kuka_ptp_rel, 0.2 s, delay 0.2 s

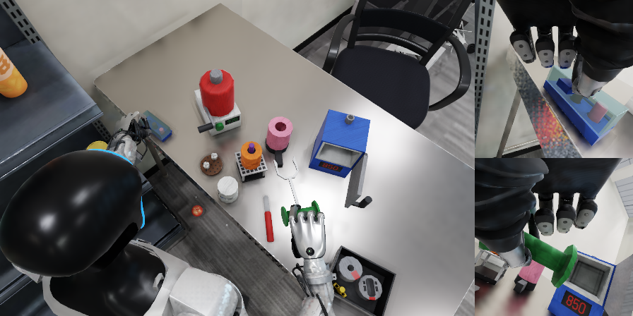R joints 15 -41 -14 3 -78 -21 -58, 235 -265 94, 65 34 -68, -61 -32 -73, 20, tips 14 -88 135, 13 -122 135, 15 -88 86, 26 -92 78, 38 -100 70. L joints -42 54 -37 -6 -15 55 32, 383 188 40, 47 -47 -75, 76 65 8, 0, tips 10 96 125, 8 111 123, 11 95 81, 26 99 78, 41 102 69. Camera 1 -184 781, 43 13 -89, 28 -96 0

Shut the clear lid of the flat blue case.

R: GRIP(0.0)
L: PTP_REL {A1 0.14, A2 0.00, A3 0.19, A4 -0.05, A5 0.13, A6 0.01, A7 -0.13}
